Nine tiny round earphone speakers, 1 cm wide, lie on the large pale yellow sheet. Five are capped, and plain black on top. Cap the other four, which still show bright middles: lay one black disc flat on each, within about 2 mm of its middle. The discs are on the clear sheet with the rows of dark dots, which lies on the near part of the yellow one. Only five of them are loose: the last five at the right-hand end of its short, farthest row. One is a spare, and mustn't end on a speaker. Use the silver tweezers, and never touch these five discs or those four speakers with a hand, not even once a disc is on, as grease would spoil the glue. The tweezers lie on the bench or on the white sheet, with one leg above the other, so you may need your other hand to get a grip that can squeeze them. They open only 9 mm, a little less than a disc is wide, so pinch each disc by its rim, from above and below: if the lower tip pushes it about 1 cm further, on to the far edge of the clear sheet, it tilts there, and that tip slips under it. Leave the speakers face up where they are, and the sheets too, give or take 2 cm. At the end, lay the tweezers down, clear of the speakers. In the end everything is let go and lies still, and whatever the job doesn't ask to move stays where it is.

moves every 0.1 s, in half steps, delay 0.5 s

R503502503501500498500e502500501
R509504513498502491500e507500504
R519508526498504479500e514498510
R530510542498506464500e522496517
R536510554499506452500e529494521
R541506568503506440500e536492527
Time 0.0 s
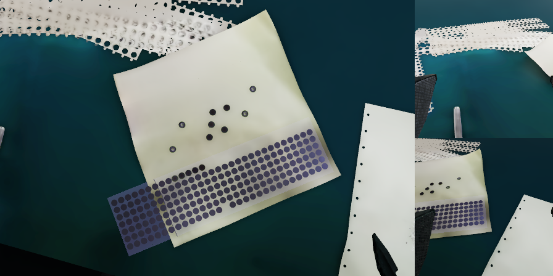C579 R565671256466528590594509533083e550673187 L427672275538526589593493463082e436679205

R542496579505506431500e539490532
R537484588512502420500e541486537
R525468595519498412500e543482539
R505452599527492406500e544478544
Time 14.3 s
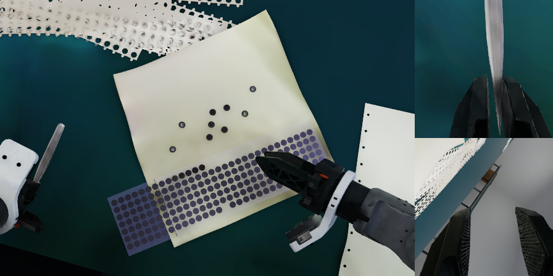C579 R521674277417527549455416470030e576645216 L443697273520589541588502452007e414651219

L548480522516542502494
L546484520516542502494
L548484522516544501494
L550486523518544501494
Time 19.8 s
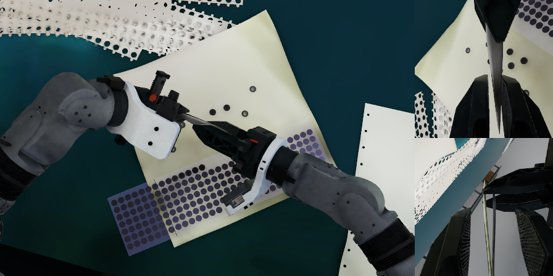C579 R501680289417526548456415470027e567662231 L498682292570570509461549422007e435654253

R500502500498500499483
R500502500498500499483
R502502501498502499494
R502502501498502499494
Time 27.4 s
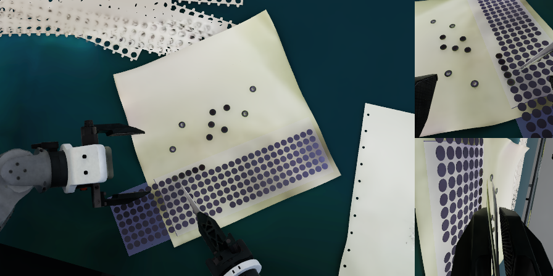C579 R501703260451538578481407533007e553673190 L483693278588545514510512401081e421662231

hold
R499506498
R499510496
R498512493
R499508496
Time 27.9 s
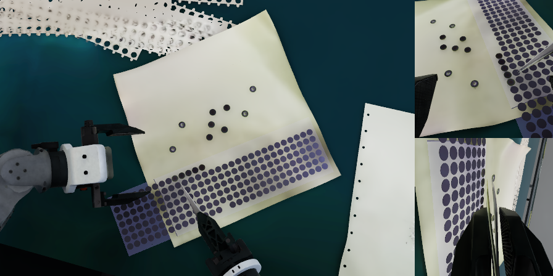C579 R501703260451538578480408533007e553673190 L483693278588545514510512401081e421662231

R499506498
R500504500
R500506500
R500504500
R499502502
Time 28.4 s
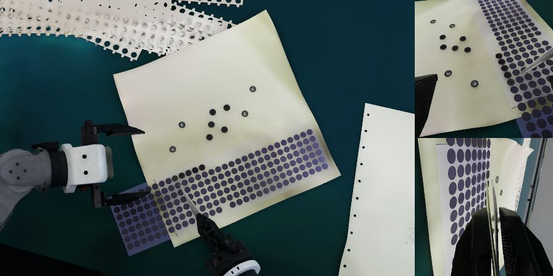C579 R501705259450538578480408533007e552673190 L483693278588545514510512401081e421662231

R496500505
R496500505
R496502505
hold
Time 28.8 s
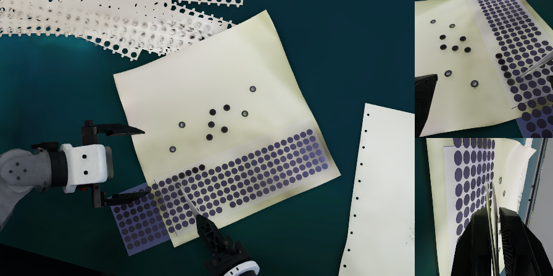C579 R501706259451539578480408533007e552673190 L483693278588545514510512401081e421662231

hold
hold
hold
hold
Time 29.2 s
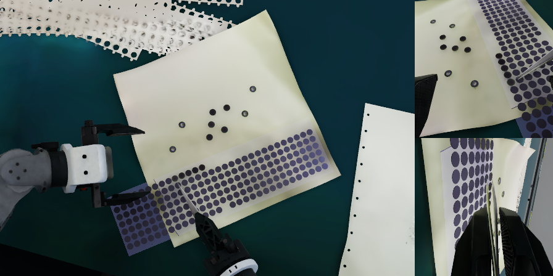C579 R500706260451538578480408533007e552674190 L483693278588545514510512401081e421662231

hold
R499500502
R496500505
R496500507
R496500507
R496500507
R496500507
R497500503
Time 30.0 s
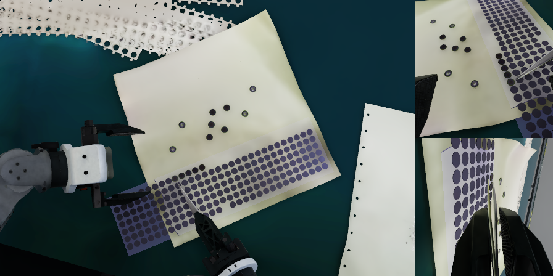C579 R500706260451538578480408533007e551674191 L483693278588545514510512401081e421662231

hold
hold
hold
hold
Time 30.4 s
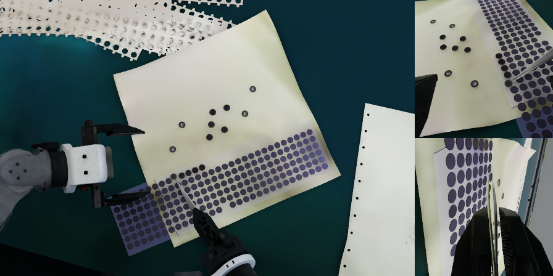C579 R499706262451538578480408533007e551675192 L483693278588545514510512401081e421662231

hold
R499500504
R496500505
R496500505
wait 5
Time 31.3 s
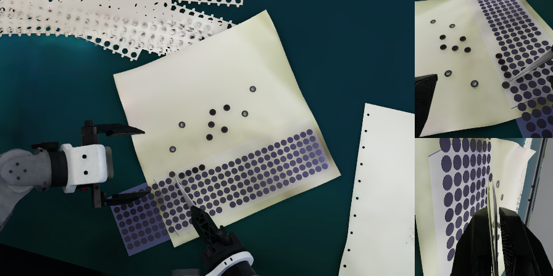C579 R498706262451539578480408533007e550676193 L483693278588545514510512401081e421662231

R499500502
R499500504
hold
hold
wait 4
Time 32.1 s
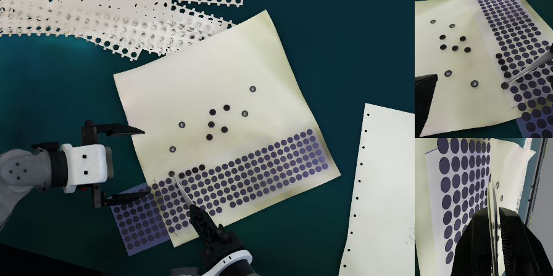C579 R498706263451539578480408533006e550676193 L483693278588545514510512401081e421662231

R500500500500500500494
R500500500500500500494
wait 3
R501494498
R501488498
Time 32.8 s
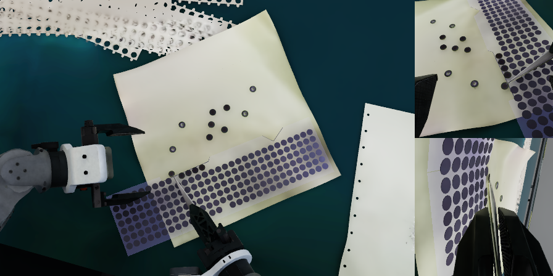C579 R498706263450538578480408533005e550676193 L483693278588545514510512401081e421662231

R500488500
R499490502
R500496500
R500494500
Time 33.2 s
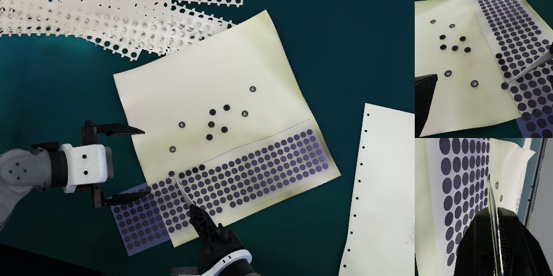C579 R498706263451538578480408533004e550676193 L483693278588545514510512401081e421662231

R500494500
R500494500
hold
hold
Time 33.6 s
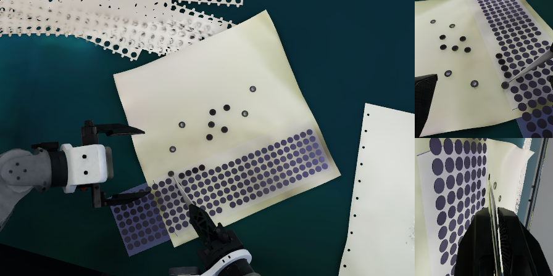C579 R498705263451539578480408534004e550676193 L483693278588545514510512401081e421662231

hold
hold
hold
R502496513
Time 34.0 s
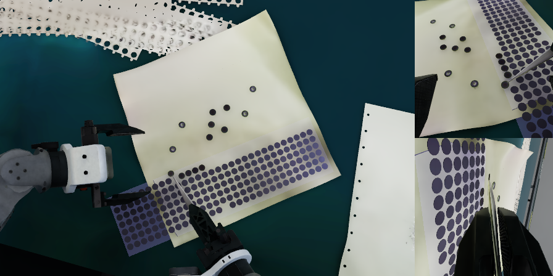C579 R498705263450539578480408533004e550676193 L483693278588545514510512401081e421662231

R505492524
R506490529
R507492525
R505494518
R504498516
R504500516
R504502516
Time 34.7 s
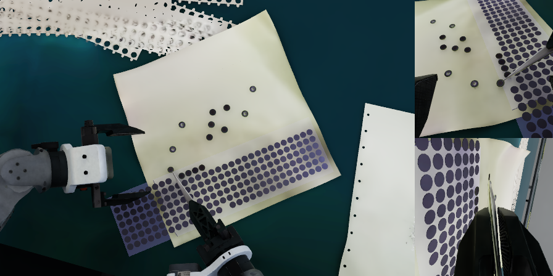C579 R498704265450538578480408532004e550677194 L483693278588545514510512401081e421662231

R506506514
R506508514
R504506514
R504506509
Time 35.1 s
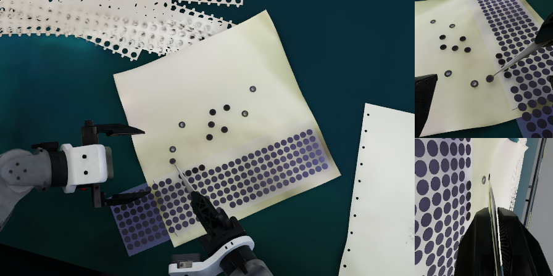C579 R499703268450538578480408532004e551677197 L483693278588545514510512401081e421662231

R505504505
R503502505
R503502505
R503502505
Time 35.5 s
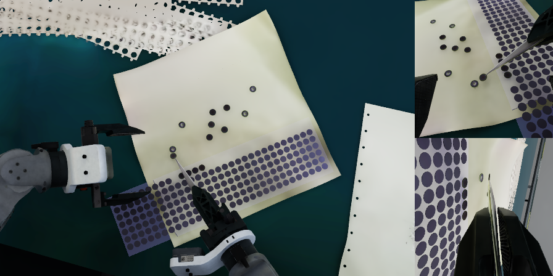C579 R499703270450538578480407532004e551678198 L483693278588545514510512401081e421662231

R501502502
hold
hold
hold
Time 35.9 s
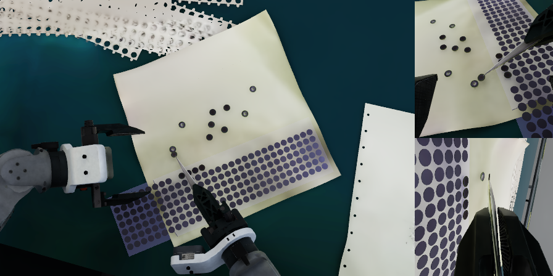C579 R499703270450538578480408533004e551678199 L483693278588545514510512401081e421662231

hold
R499502504
R496506507
R495508509
R494506507
R497506503
R498506501
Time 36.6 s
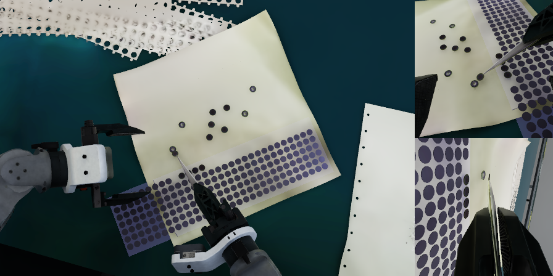C579 R499704271450539578480408533004e551678199 L483693278588545514510512401081e421662231

R498504499
hold
hold
R496498499
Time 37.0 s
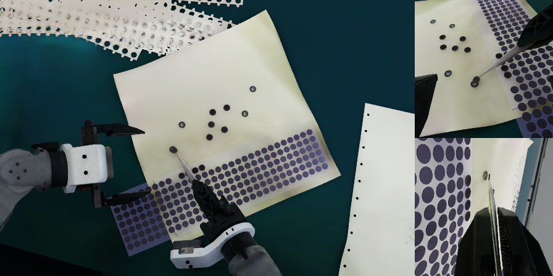C579 R499705272451539578480408533004e550679200 L483693278588545514510512401081e421662231

hold
hold
hold
hold
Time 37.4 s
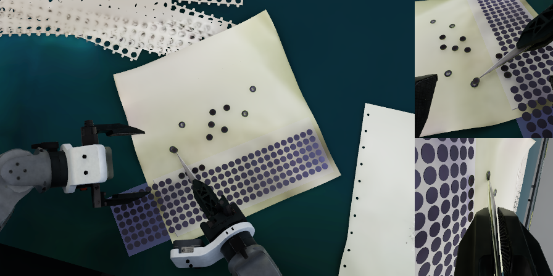C579 R499706272451539578480408533004e550679201 L483693278588545514510512401081e421662231

hold
hold
R499498502
hold
hold
hold
hold
hold
hold
R501498502
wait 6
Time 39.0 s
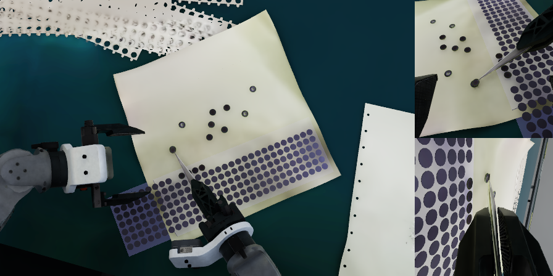C579 R498705272450539578480408533004e550679201 L483693278588545514510512401081e421662231

hold
R500500500500500500514
R499500502500500500505
hold
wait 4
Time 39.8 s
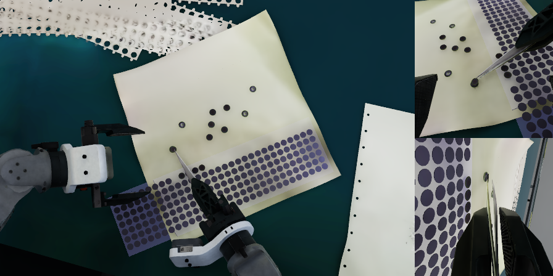C579 R499705273450539578480408533009e550679201 L483693278588545514510512401081e421662231

R501500496
R504500495
R504498493
R504494493
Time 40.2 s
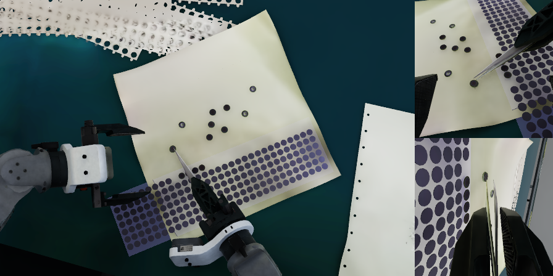C579 R499705273450538578480408533008e550679201 L483693278588545514510512401081e421662231

R505490491
R507486490
R511486476
R514490466
R512490464
R510490472
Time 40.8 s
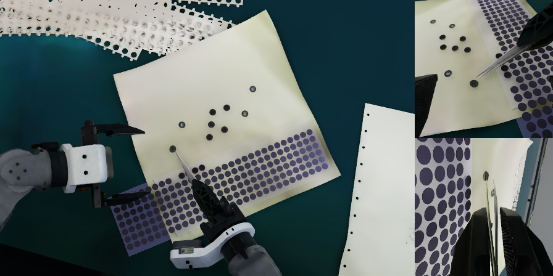C579 R499705272450539578480408533008e550679200 L483693278588545514510512401081e421662231

R507496477
R506502481
R502504484
R504506487
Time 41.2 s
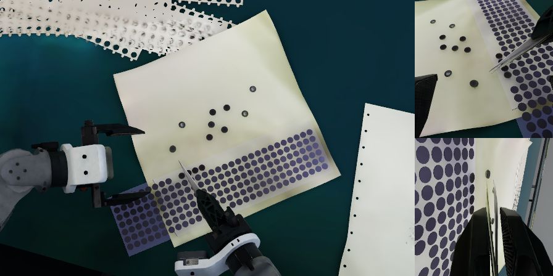C579 R501703267450540577481408535008e552676196 L483693278588545514510512401081e421662231

R504508487
R504512485
R504512485
R504510487
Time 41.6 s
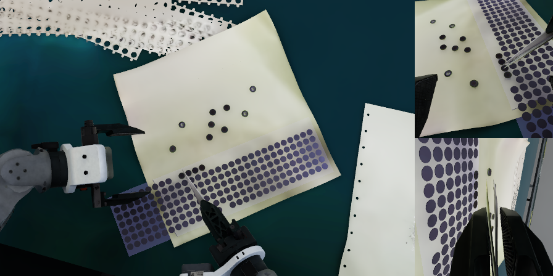C579 R502703264450538578481408533008e553674193 L483693278588545514510512401081e421662231

R503508490
R502506494
R502506494
R500504494
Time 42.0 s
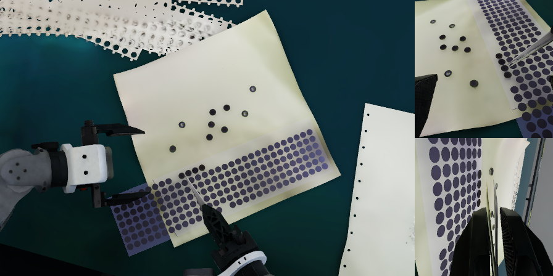C579 R503703262450538578481407533008e554673192 L483693278588545514510512401081e421662231

R500504494
R501502496
hold
hold
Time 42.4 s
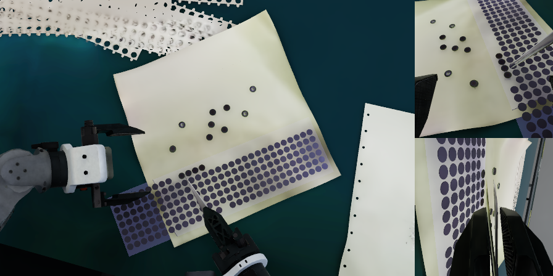C579 R503704262450538578481407533008e554673191 L483693278588545514510512401081e421662231

hold
hold
R499502496
R498502491
R498504493
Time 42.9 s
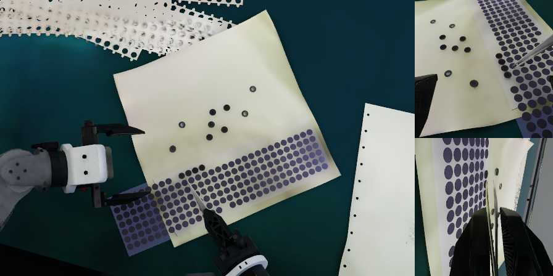C579 R503705261450538578480408533008e554672191 L483693278588545514510512401081e421662231

R497504497
R498506501
R498506501
R497504503
R496500507
R493498509
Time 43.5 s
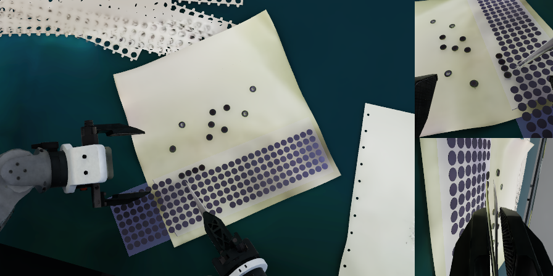C579 R503705260450538578480408533008e554672190 L483693278588545514510512401081e421662231

R494500507
R496502505
R497502503
hold
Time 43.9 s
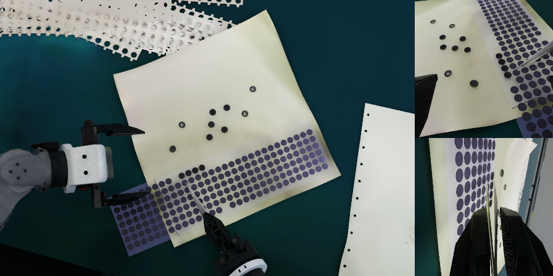C579 R503706260450539578480408533008e554672190 L483693278588545514510512401081e421662231

hold
hold
hold
hold
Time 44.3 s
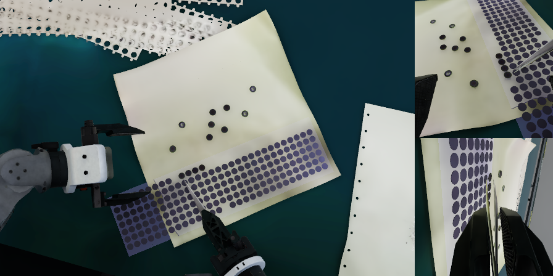C579 R503706261450538578480408533008e553673191 L483693278588545514510512401081e421662231

hold
R499500504
R496500505
R496500507
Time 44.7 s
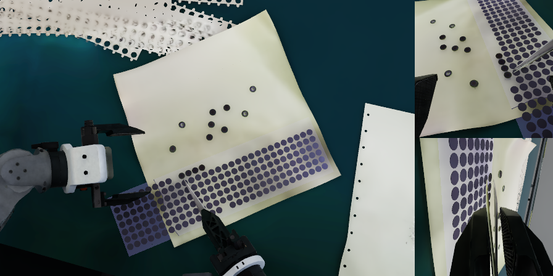C579 R502706261450538578480408533008e553673191 L483693278588545514510512401081e421662231

R495500509
R498502506
R499502502
hold
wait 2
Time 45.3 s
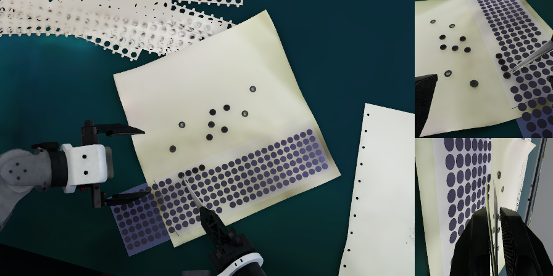C579 R502706262450538578480408533008e553674192 L483693278588545514510512401081e421662231

hold
R499500502
R497500503
R495500505
R495500505
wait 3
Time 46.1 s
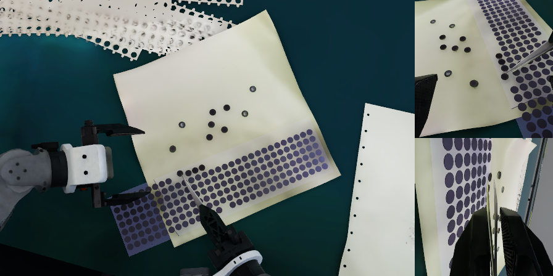C579 R502706263451538578480408533008e552674192 L483693278588545514510512401081e421662231

hold
hold
hold
hold
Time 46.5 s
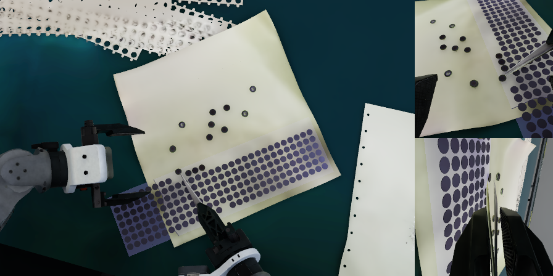C579 R501706263450538578480408533008e552675193 L483693278588545514510512401081e421662231

hold
hold
hold
hold
hold
hold
hold
hold
R499500502
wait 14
R498500499
hold
hold
hold
hold
hold
hold
